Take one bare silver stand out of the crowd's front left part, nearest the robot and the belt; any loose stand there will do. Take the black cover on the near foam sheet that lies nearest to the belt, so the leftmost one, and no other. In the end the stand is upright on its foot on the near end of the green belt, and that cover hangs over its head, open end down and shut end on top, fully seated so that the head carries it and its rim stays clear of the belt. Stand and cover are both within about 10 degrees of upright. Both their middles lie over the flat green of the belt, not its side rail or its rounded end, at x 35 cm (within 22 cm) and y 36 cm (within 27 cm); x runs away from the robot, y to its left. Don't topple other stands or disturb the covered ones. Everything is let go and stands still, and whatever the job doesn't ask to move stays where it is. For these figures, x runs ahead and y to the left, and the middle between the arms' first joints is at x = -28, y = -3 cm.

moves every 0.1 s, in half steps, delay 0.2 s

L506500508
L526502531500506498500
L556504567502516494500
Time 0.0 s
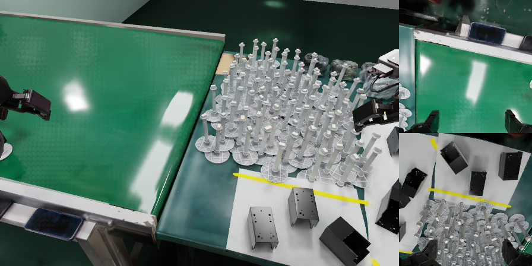C544 R593600358500588547400499503088 L408600365500587548400499502088

L593508609503526490500
L629516651505536486500
L665530689507546482500
L635528654507538486500
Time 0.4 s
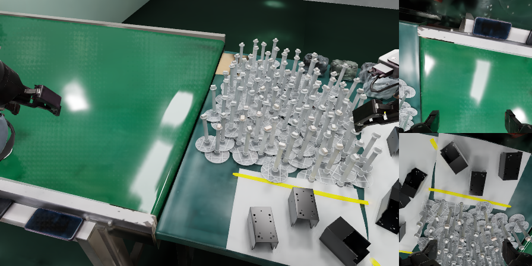C544 R593600358500588547400499503088 L415601374506587549400502509088

L659542673509544483500
L680560690513550481500
L647552654511542485500
L671574672515548483500
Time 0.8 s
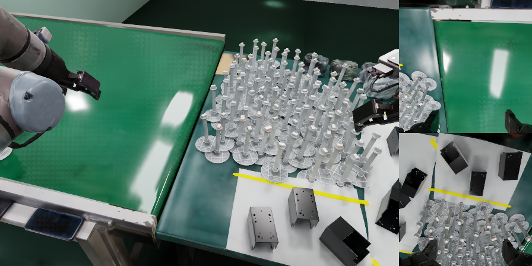C544 R593600358500588547400499503088 L434605395521585549404508527088

L687598679517556481500
L653584643515544485500
L669608650517552483500
L677632646521556481500
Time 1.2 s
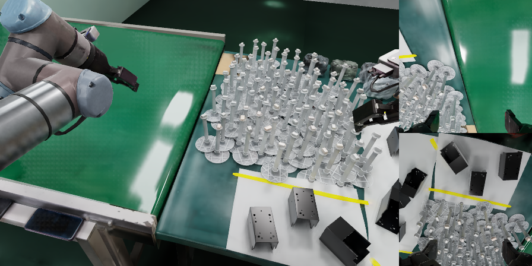C544 R593600358500588547400499503088 L457616418539579547414513549088

L641610614517544485500
L651630609521548483500
L650646597523550483500
L652662589527552480500
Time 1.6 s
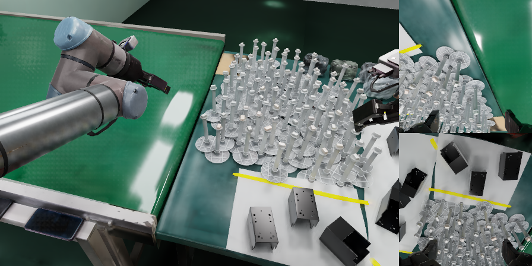C544 R593600358500588547400499503088 L475630434554572544427514566088

L645670574527552480500
L625662555525548482500
L600640536521540485500
L571606522517530489500
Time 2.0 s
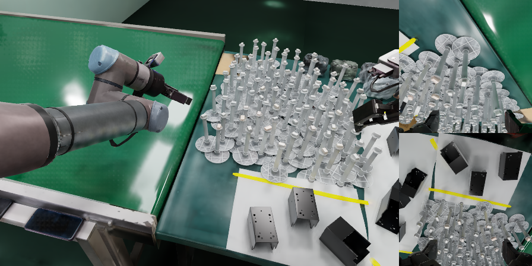C544 R593600358500588547400499503088 L491647443566564539441512580088

L545570511512520493500
L526540506508512496500
L514520503504506498500
L508510502
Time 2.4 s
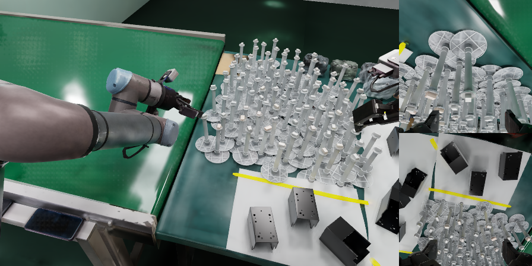C544 R593600358500588547400499503088 L499659445573559534452509587088

L504504500
hold
hold
hold
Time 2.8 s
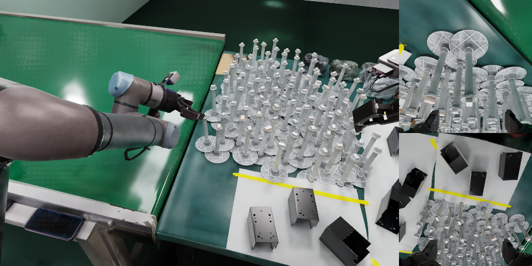C544 R593600358500588547400499503088 L500660445574558534453509588088

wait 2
L504510502500500500483
L506520502500500500483
L510528503500500500466
L512534503500500500466
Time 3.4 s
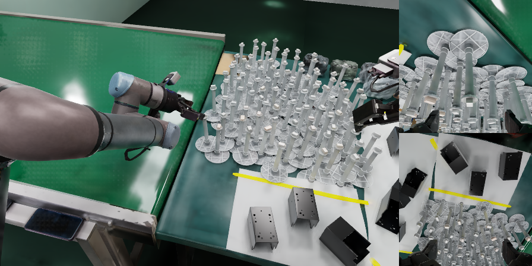C544 R593600358500588547400499503088 L500661445574558534453509588088

L514536505500500500477
L514538505500498500483
L514540505500498500494
L514540505
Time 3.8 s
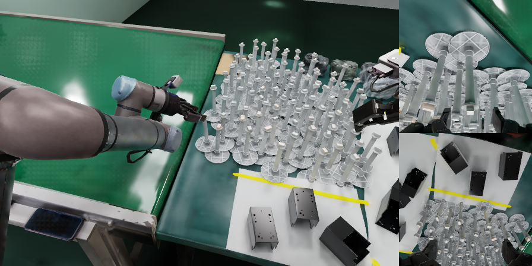C544 R593600358500588547400499503088 L502665446574558534454508588054

L514540505
L514540503
L514540503
L514540503
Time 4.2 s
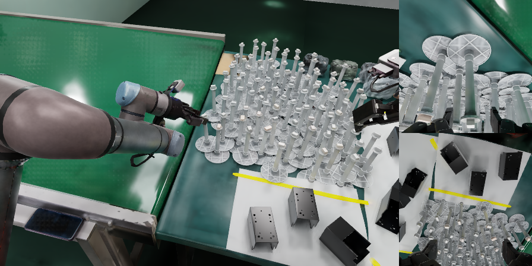C544 R593600358500588547400499503088 L504670446574558534453508588054

L514540505500500500493
L514540505500500500493
L514536505500500500482
L512534503500500500482
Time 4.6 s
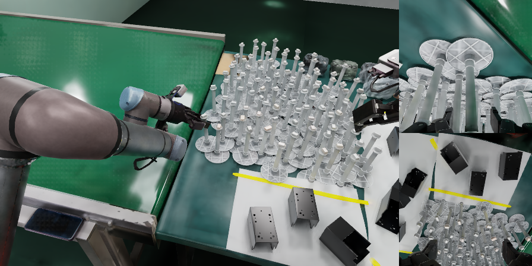C544 R593600358500588547400499503088 L506675446574558534453508588051

L510528503498498500475
L508524504498498500477
L506516502498498500462
L502508502500498500465
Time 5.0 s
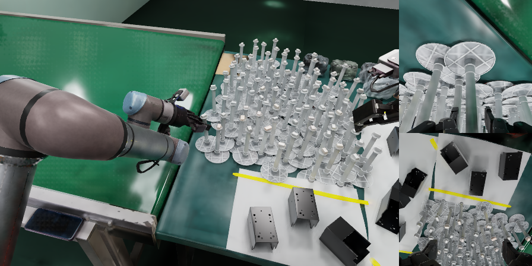C544 R593600358500588547400499503088 L507678447574558534453508588036

L500504502500500500474
L500500500500500500477
L498496500500500500483
L498492500500500500483
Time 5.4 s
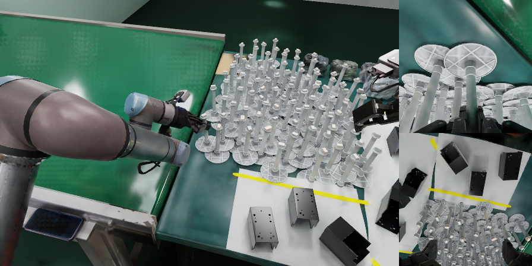C544 R593600358500588547400499503088 L508679447574558534453508588017

L494482500500500500483
L490470501
L486462503
L482456503
L478456503
L476454503
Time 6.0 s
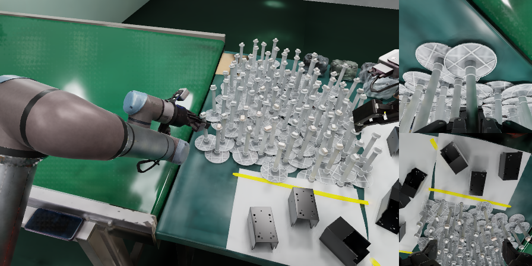C544 R593600358500588547400499503088 L506676447574558534453508588017

L476454503
L474454504
L480464503
L486474501
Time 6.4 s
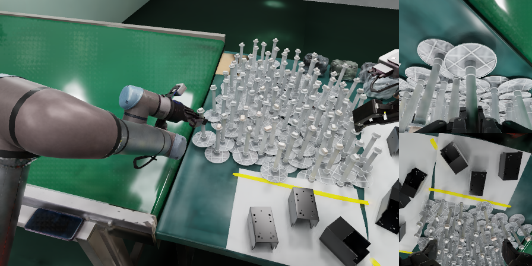C544 R593600358500588547400499503088 L504671448574558534453508588017

L492482500
L496488500
L498492500
L498492500
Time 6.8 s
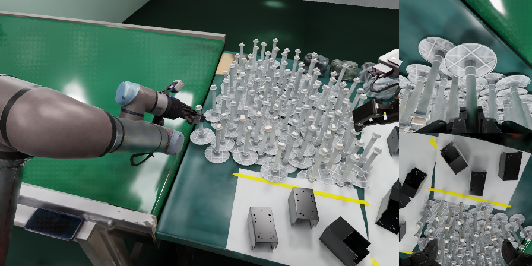C544 R593600358500588547400499503088 L502670448574558534453508588017

L498494500
L498496500
hold
hold
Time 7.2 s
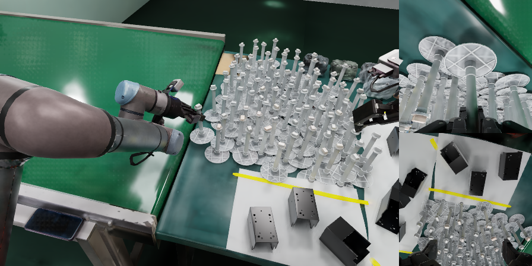C544 R593600358500588547400499503088 L502669448574558534453508588017

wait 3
L486500493
L444498475500498504490
L387496447502496506490
L324494410503494510490
L276494371505492512490
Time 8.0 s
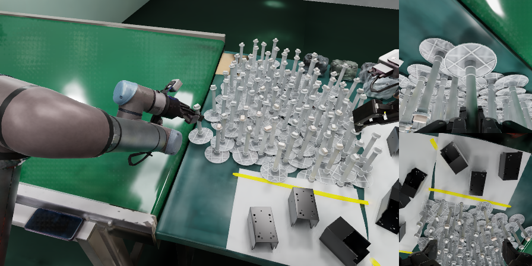C544 R593600358500588547400499503088 L498669446573558534453508588017

L313496389503494510490
L301500360505492510490
L302504337503492510490
L344504367502494508490
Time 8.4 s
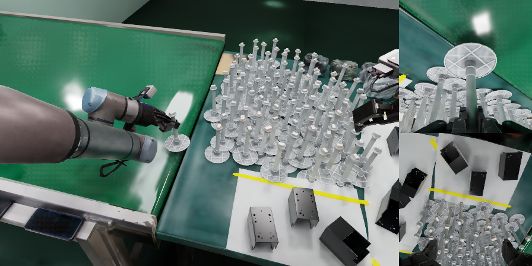C544 R593600358500588547400499503088 L474668433570561537450504586017

L347508353502494508490
L367510360502494508490
L393510378502496506490
L425508412502496504490
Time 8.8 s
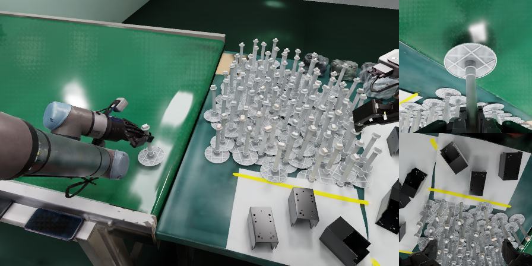C544 R593600358500588547400499503088 L454669415566563540447502585017

L455506445
L476504471
L489502487
L496500494
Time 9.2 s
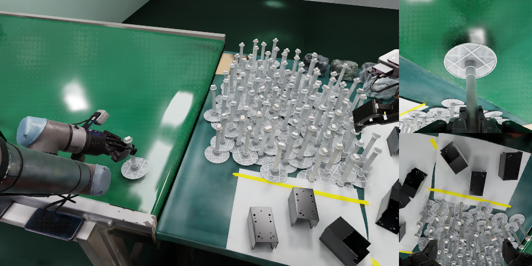C544 R593600358500588547400499503088 L445670405565564541446500584017

hold
hold
hold
hold
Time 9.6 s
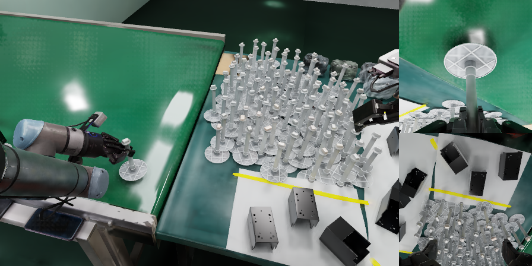C544 R593600358500588547400499503088 L445670404565564542446500584017

hold
L502506502
L502512502
L502518500502500500490
L502524500
L502526498
L500528498
L500524500
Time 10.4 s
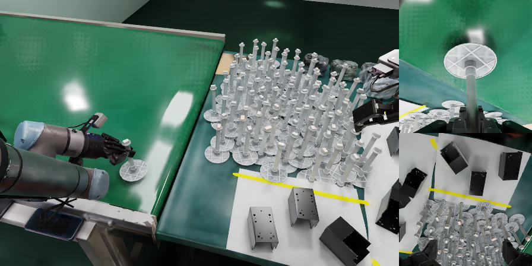C544 R593600358500588547400499503088 L445671404565563542446499584017

L500522500
L500518500
L500514500
L500510498500500500518
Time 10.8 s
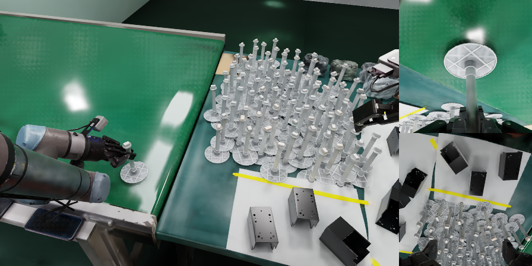C544 R593600358500588547400499503088 L445674404565563542446499584017

L500508498500500500518
L494498494500500500540
L485490491500500500540
L479482485500500500540
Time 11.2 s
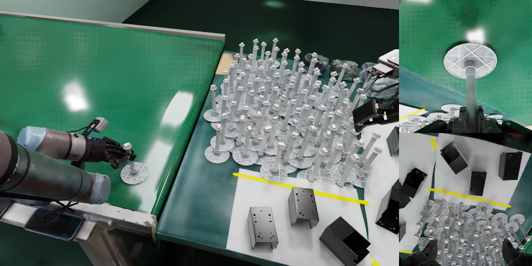C544 R593600358500588547400499503088 L445675404565563543446499584020

L475474483500500500540
L471472482500500500540
L471470480500500500531
L477476485500500500529
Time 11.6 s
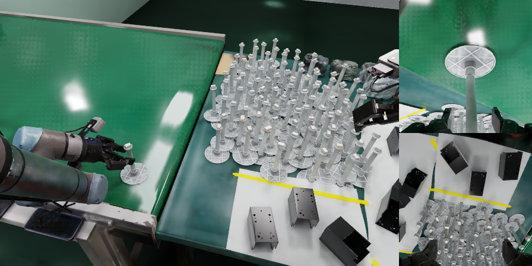C544 R593600358500588547400499503088 L442673403565563543446499584060

L485482489500500500517
L492490492500502500505
L496494496
L498496498
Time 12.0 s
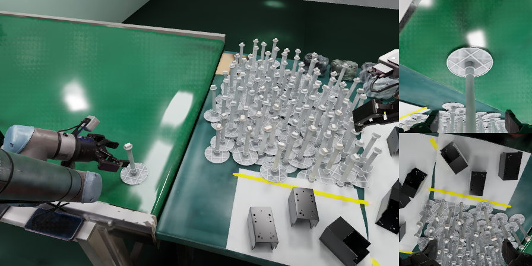C544 R593600358500588547400499503088 L440670401565563543446499584088

hold
hold
hold
hold
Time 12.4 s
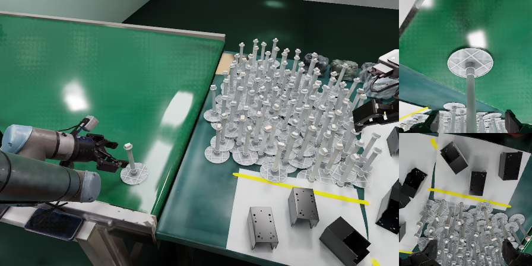C544 R593600358500588547400499503088 L440670400565563542447499585088

L494496500
L478484495
L453466489498500500500
L427444478
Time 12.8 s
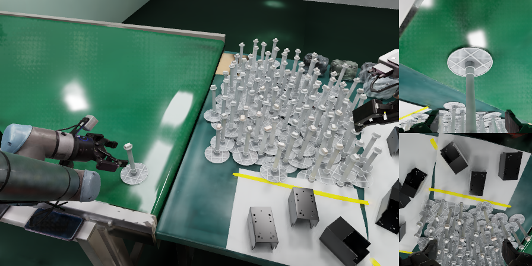C544 R593600358500588547400499503088 L439669401565563542447499585088

L402422466
L383402451
L374388435
L373378421
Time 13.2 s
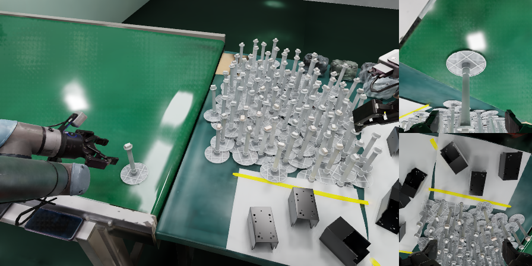C544 R593600358500588547400499503088 L430662398565564541447499585088

L383376413500500496500
L397384412
L417400419502498494500
L440424435
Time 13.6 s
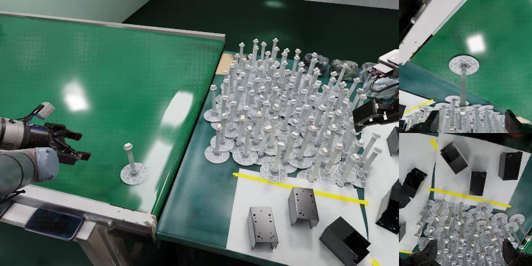C544 R593600358500588547400499503088 L413646387566563541447500585088

L463450456
L478472473
L489486487
L496494494
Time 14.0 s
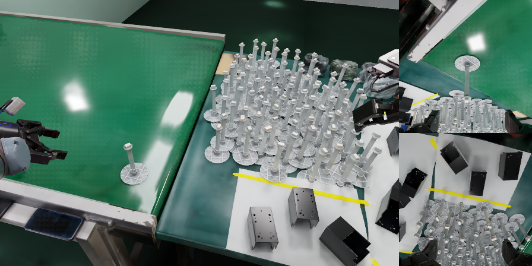C544 R593600358500588547400499503088 L408639381566562542446500584088

hold
hold
hold
hold
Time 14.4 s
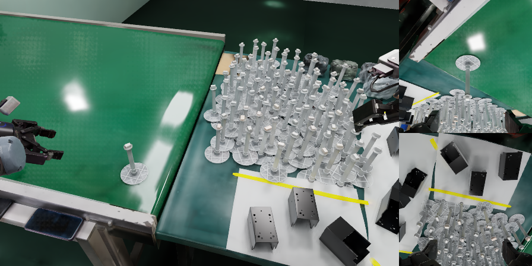C544 R593600358500588547400499503088 L407638381566562542446500584088

R496510504498500502500
R487538517488498509500
R470580532477498515500
R447632549459496522500
R415682559444494527500
R381728561429492524500
R399688546441494518500
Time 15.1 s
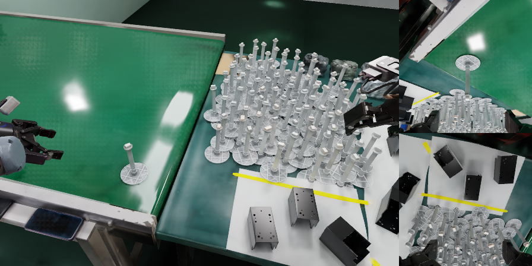C544 R589610362493593537400492503088 L407638381566561543446500584088

R372712534434492510500
R352728513428490500500
R378684503442492497500
R361700486437488490500
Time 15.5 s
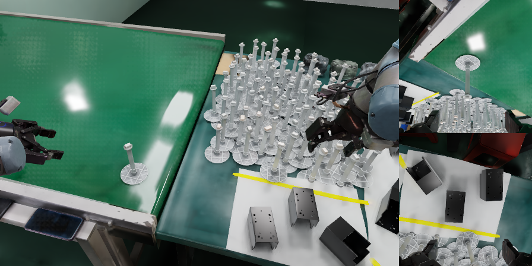C544 R575636368485598510401485503088 L407638381566562542446500584088

R356704467439486482500
R386660469453488483500
R387658455455488479500
R401640450461488478500
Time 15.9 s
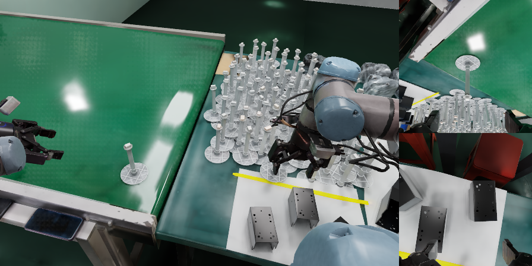C544 R558660366489598484401489502088 L407638381566562542446500584088

R419614455469490480500
R444580465477492485500
R467550478487494491500
R483526487494498494500
